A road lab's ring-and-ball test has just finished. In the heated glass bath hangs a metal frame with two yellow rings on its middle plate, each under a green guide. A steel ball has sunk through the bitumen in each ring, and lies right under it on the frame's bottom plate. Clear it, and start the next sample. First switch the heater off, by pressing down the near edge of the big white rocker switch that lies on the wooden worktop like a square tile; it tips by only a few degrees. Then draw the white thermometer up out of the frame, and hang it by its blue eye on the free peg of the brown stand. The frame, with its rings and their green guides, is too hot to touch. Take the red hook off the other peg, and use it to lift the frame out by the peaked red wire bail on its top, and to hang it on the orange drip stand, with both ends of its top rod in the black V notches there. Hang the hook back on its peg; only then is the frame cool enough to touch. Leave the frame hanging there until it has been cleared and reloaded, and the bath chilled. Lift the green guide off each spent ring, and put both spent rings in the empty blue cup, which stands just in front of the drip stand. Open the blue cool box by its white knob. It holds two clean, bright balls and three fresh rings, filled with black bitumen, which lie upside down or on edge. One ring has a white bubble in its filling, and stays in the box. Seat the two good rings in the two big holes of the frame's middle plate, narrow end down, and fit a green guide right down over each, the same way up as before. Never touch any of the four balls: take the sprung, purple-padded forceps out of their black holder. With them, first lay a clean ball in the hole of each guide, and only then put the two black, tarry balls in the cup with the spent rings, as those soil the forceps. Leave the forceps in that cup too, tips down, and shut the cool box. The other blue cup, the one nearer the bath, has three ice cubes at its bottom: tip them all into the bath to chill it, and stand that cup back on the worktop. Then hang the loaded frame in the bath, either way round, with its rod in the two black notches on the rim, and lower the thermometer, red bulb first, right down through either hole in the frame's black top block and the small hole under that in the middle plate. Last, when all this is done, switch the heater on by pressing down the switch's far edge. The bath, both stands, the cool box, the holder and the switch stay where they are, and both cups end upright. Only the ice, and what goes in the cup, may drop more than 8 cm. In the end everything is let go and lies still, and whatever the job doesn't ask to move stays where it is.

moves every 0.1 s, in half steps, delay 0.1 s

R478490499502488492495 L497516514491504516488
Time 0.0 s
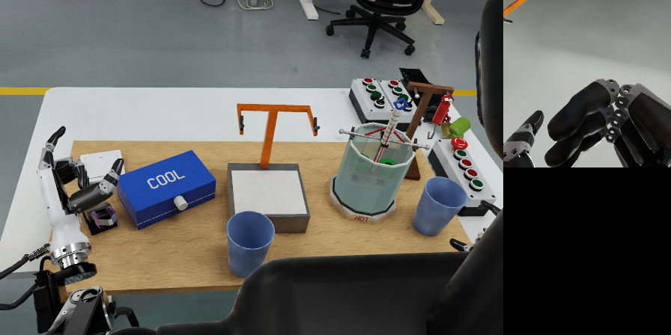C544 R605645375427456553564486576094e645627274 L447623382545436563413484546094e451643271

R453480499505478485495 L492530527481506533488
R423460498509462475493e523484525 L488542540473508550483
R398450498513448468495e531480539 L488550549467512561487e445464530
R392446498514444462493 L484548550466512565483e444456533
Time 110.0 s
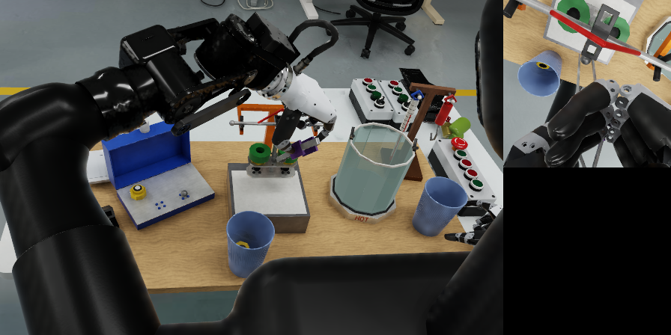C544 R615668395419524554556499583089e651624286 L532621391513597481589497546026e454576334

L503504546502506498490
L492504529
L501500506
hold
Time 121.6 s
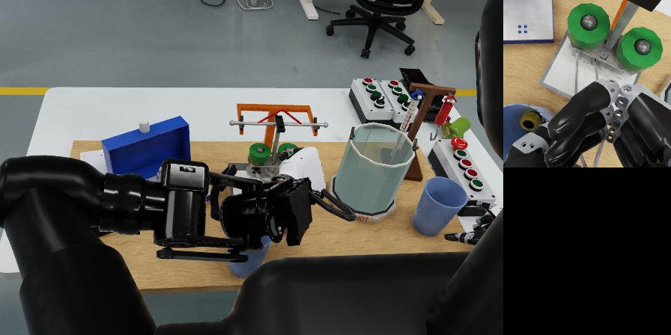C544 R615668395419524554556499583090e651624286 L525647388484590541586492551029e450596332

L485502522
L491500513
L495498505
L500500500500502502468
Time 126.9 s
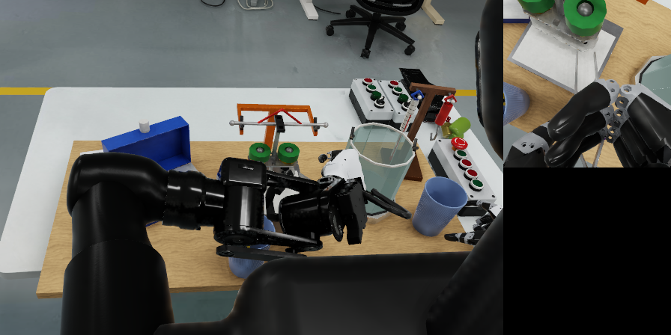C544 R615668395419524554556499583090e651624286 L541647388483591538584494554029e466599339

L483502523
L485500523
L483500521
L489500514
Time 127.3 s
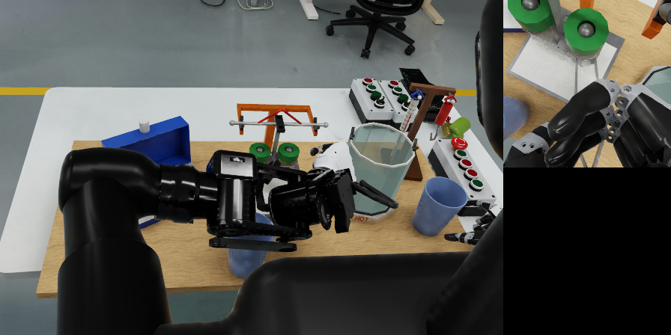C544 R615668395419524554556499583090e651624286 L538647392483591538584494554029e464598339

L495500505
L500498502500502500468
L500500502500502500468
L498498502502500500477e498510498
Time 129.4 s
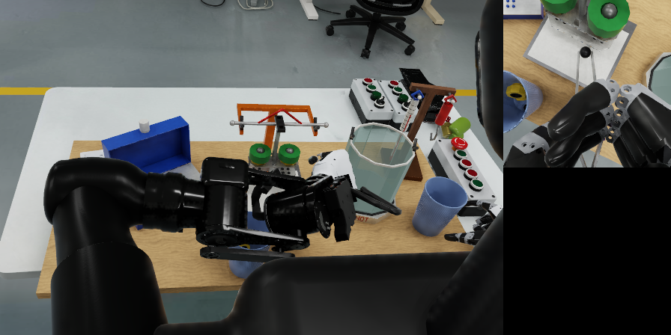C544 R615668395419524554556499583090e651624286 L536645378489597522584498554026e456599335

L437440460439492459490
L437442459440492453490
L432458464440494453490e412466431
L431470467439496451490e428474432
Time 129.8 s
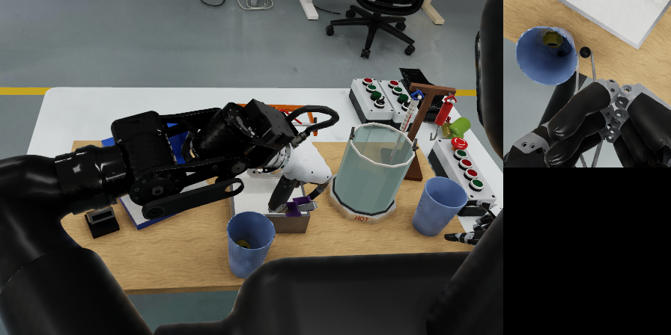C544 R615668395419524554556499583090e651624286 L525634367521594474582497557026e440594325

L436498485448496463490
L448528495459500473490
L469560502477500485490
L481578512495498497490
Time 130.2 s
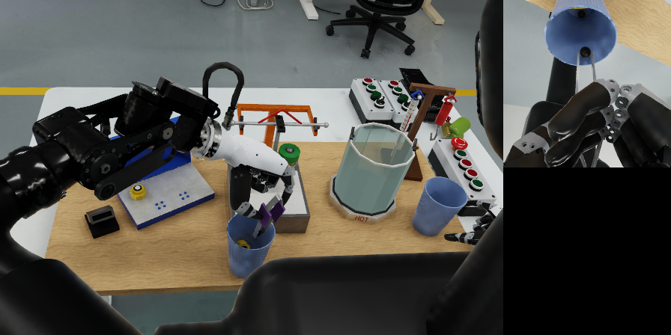C544 R615668395419524554556499583090e651624286 L515638366540576449581496558026e433595318

L490576508
L492570509
L497540504498500500528
L500512498498500500528
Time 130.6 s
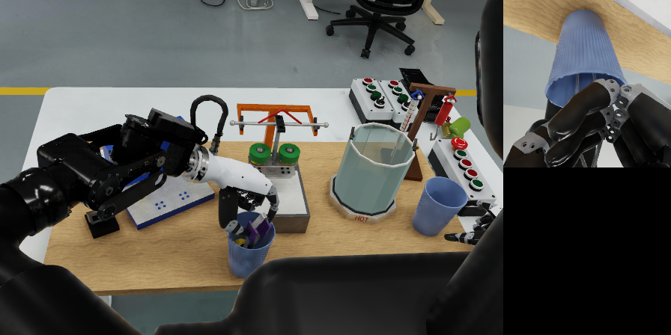C544 R615668395419524554556499583090e651624286 L513651367540576449582496558027e434599319

L502500500500500500519
L500500500500500500505
hold
hold
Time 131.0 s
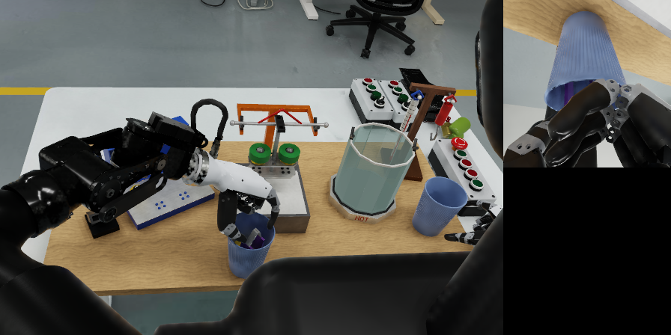C544 R615668395419524554556499583090e651624286 L513651367540576449582496558045e434600319

hold
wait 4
L497478505
L494456509
L493438515
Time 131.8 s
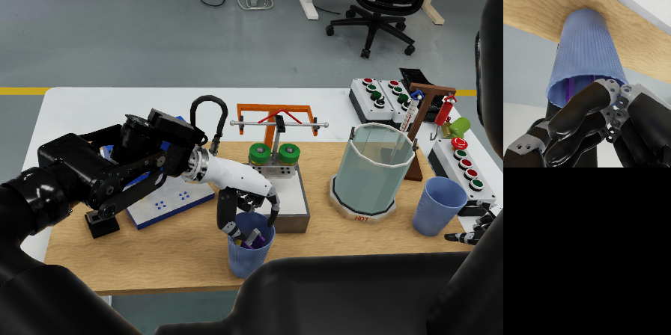C544 R615668395419524554556499583090e651624286 L513647368540576448582497558045e434598319

L491432514
L470434525503492507505
L450440533505486513505
L417462546509474524509
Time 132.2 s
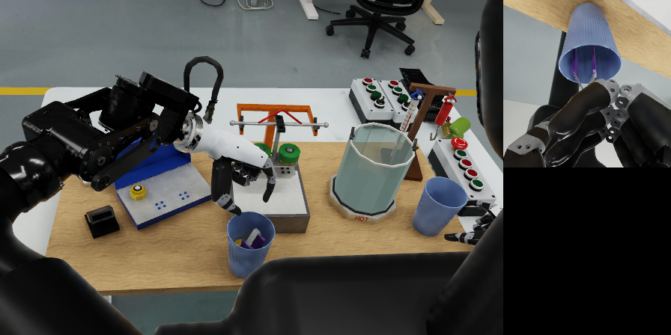C544 R615668395419524554556499583090e651624286 L507635372538578451579500561046e433591318

L391482555510466533508
L384496558510466531509
L386504558513466525507e486470477
L388512561514468521509e490478482
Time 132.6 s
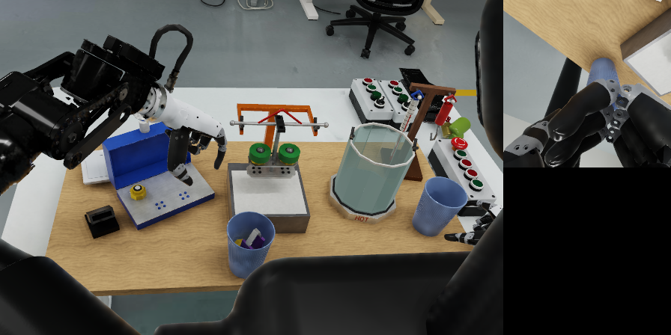C544 R615668395419524554556499583090e651624286 L484634384531589466560509579055e430586315

L387514565514470519508
L392522568511470515509
L396528570509470514507
L405534576509468514510
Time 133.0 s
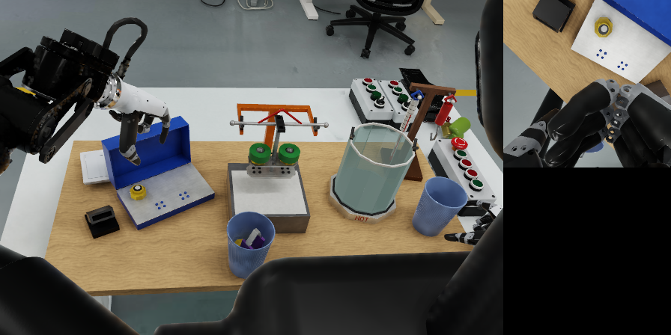C544 R615668395419524554556499583090e651624286 L460637399525595481540507591064e431585315

L412536582507468514508
L427546577503472513508
L440552571502474513507
L472566539501486506505
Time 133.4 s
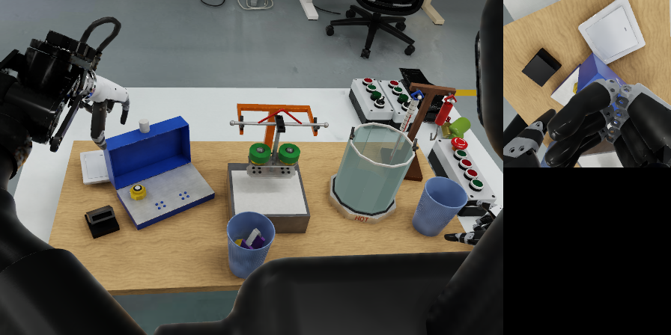C544 R615668395419524554556499583090e651624286 L445644414520598490520506598072e436588322

L498576508
L512548482496498499500
L521510470496496497500
L531482457496492491500
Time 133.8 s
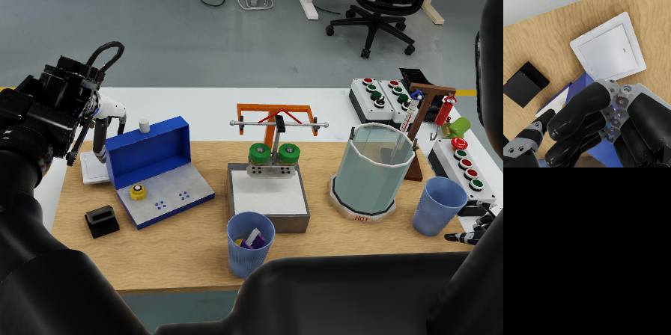C544 R615668395419524554556499583090e651624286 L445654414519598491515506599073e438593323

L536478446492488488500
L543484441491488486500
L545490438491486484500
L546504434491486482500
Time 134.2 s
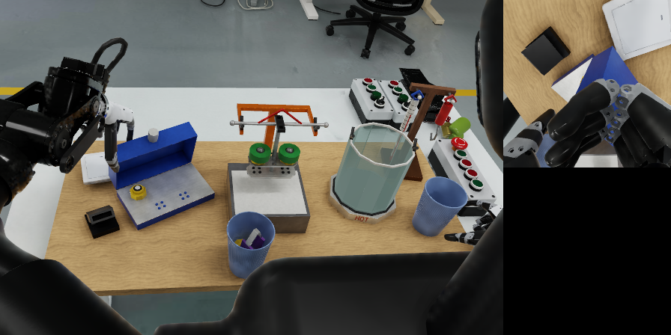C544 R615668395419524554556499583090e651624286 L454650403531594488505511599073e431593316

L544516435493488482500
L541534439491486484500
L541544441491486484500
L532546452493488486500
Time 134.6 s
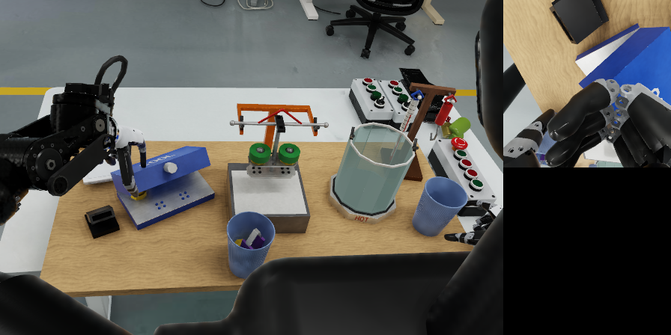C544 R615668395419524554556499583090e651624286 L463655391545589488496515599073e427596309

L522546464494490489500
L515536477496492491500
L510530482495494493500
L504516491e498494500
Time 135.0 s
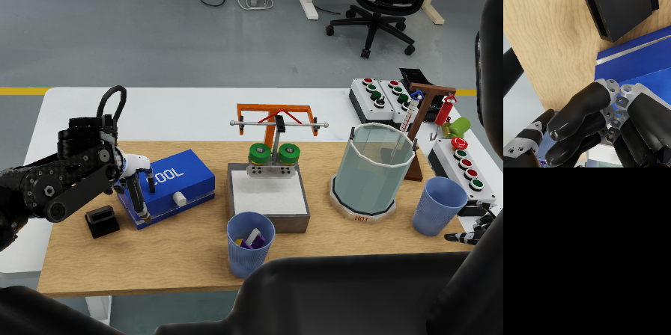C544 R615668395419524554556499583090e651624286 L467662385552585488492519598073e426598306

L501508496e500492502
hold
L500504498
L500504498
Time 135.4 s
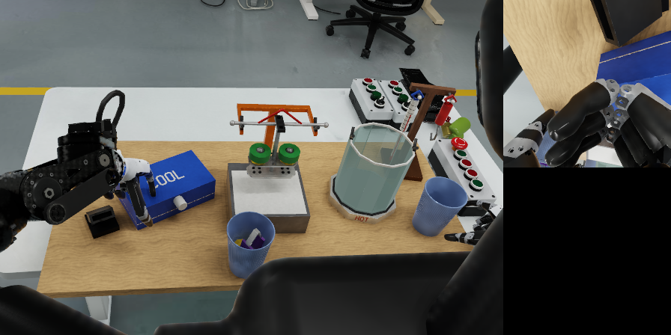C544 R615668395419524554556499583090e651625287 L467662385552584488491519598073e426598306

L500504498
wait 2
R483504513500500500491 L500504498
R467510524500500500491
R459508532500500500492 L500486498
R458508534 L500470498
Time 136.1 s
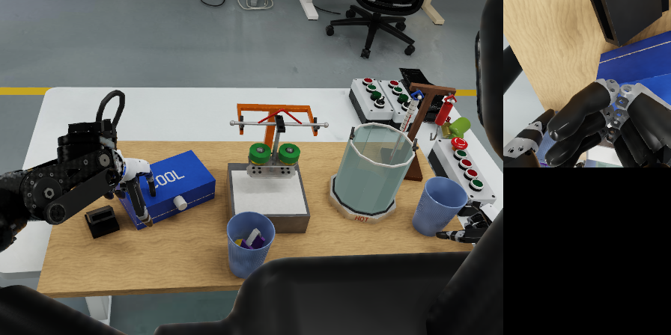C544 R611670397419525554555500583084e649627289 L467662385552584488491519598073e426597306

R475500521502500500460 L500456502
R492496509502500502460 L500454502
R500500502500500500460 L500470502
R500500500500500500460 L500488502e500486500
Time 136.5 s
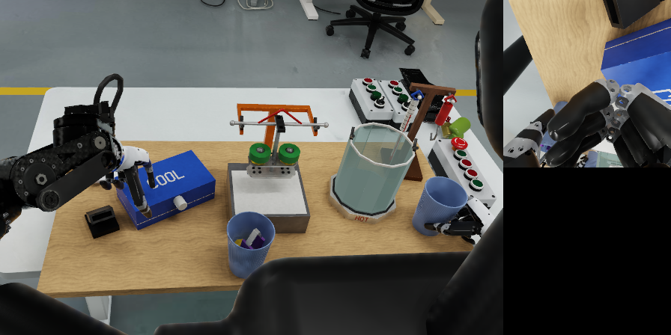C544 R607670401419524554555499583066e647630293 L467654385552584488491519598074e425594305

R500500500500500500460 Le500488502
hold
hold
hold
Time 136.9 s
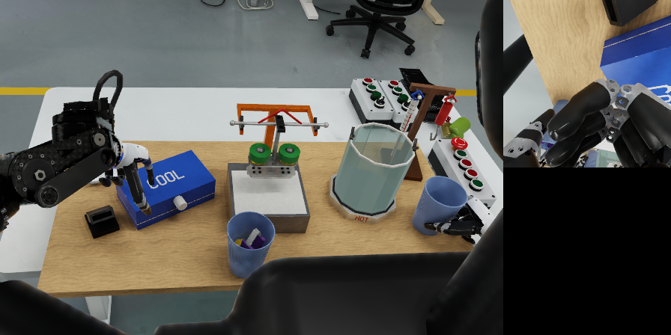C544 R607670401419524554555499583066e647629293 L467654385552585488491519598074e425593305

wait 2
R500474500
R500450500
R487422495497498504490
R476412487493494507490
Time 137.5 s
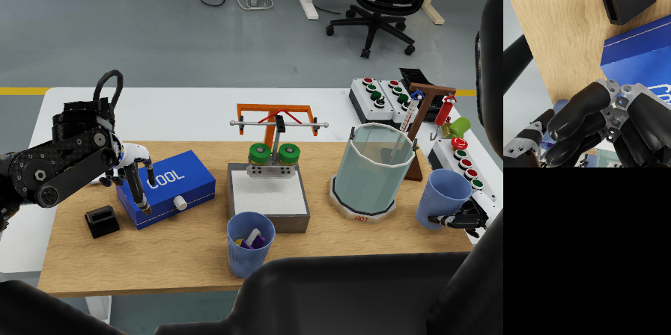C544 R606663401419524554556501583066e649627293 L467654385552585488491519598074e425593305

R450402475485488513490
R429402467478486520490
R415400468479486522490
R410404469479488524490e562338596
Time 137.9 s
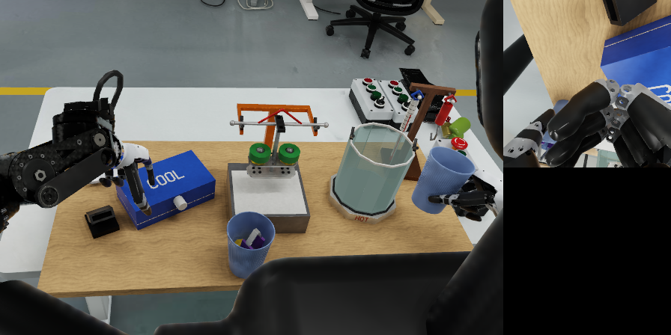C544 R594645394412519544548523585066e654619299 L467654385552585488491519598074e425593305

R425400489482492517490
R411400498485494522490
R390426510486494530490
R374454515483494533490
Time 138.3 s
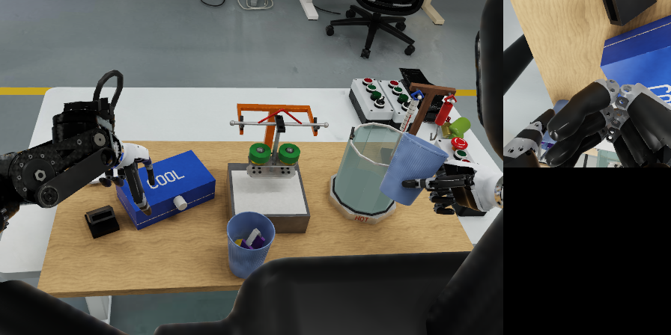C544 R571632388407508536535552578066e657598319 L467654385552585488491519598074e425593305

R383488521476494538490
R399506526474494539490
R447502530465502542490e469526530
R482482529461510543490e489500512
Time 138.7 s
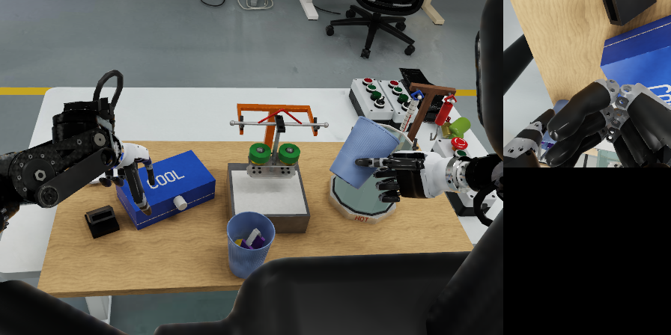C544 R552631392407488535514577563066e649603331 L467654385552585488491519598074e425593305

R514466544466516538490
R522468543463514539490
R525478540461514541490
R525480538463516541490e503498496
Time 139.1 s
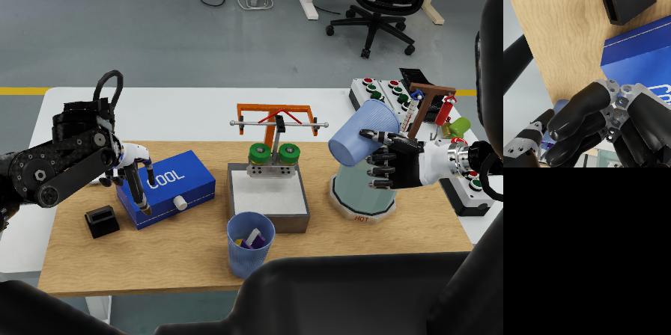C544 R555623401418473550493592539066e648604331 L467654385552585488491519598074e425593305

R522482531465516542490e505496497
R524474533469516541490
R521480527468516545490
R518488522468514547490
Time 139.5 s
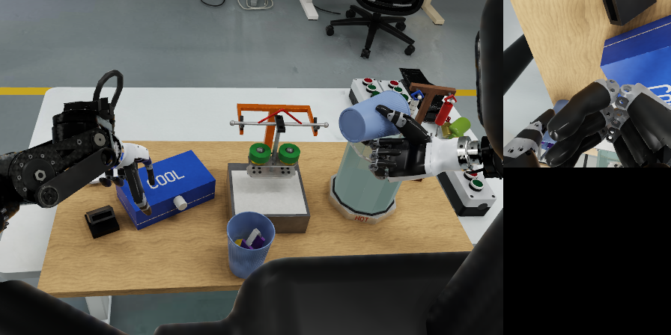C544 R559617407435462566465592518066e648606330 L467654385552585488491519598074e425593305

R520494520470514545490e500514490
R523494519473514543490e502510490
R526488522478514538490
R523492519478512536490
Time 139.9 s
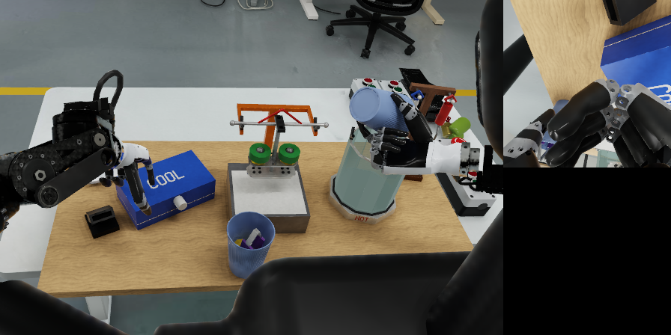C544 R563614411456459579437578506066e648610328 L467654385552585488491519598074e425593305

R511502508486506520490
R504506503495502503490
hold
hold
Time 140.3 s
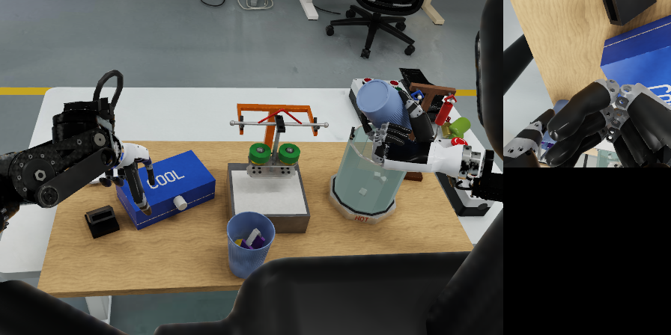C544 R565614412461460583431573503066e647613327 L467654385552585488491519598074e425593305

hold
hold
hold
hold
